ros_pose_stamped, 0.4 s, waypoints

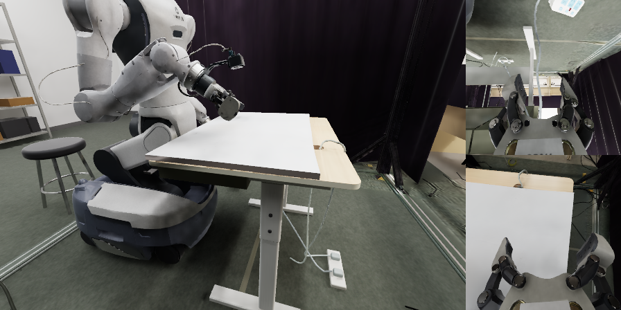R 453 -238 122, 80 12 -58, 16 -99 2, 126. L 76 489 -213, 57 5 -82, -8 100 0, 71. Camera 614 -804 222, -30 88 -36, 95 31 -2
right_pose: {position: {x: 0.4528, y: -0.2380, z: 0.1221}, orientation: {x: -0.886, y: -0.077, z: -0.457, w: 0.028}}
right_gripper: {position: 0.1262}
left_pose: {position: {x: 0.0759, y: 0.4888, z: -0.2127}, orientation: {x: -0.036, y: 0.953, z: 0.014, w: 0.299}}
left_gripper: {position: 0.0711}

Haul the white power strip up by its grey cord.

left_pose: {position: {x: 0.1112, y: 0.4836, z: -0.2244}, orientation: {x: -0.035, y: 0.941, z: 0.010, w: 0.335}}
left_gripper: {position: 0.0548}
